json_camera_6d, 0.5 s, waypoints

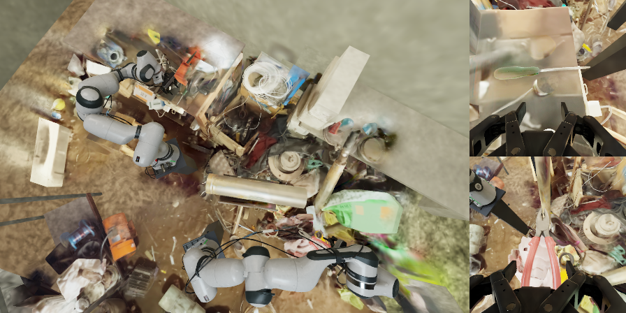R 457 480 1022, -40 -2 92, 59 -77 24, 89. L -465 -509 1464, 28 33 90, -58 81 -12, 68. Camera 1394, 0 -14 -99
{"right": {"position": [0.457, 0.480, 1.022], "rotation": [-0.704, -0.634, -0.321, 0.589, -0.773, 0.236], "gripper": 0.089}, "left": {"position": [-0.465, -0.509, 1.464], "rotation": [0.764, 0.490, -0.419, -0.581, 0.805, -0.117], "gripper": 0.068}}

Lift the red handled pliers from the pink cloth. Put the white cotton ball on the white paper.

{"right": {"position": [0.458, 0.480, 1.023], "rotation": [-0.709, -0.632, -0.312, 0.585, -0.775, 0.240], "gripper": 0.089}, "left": {"position": [-0.479, -0.519, 1.443], "rotation": [0.764, 0.489, -0.421, -0.580, 0.806, -0.119], "gripper": 0.068}}
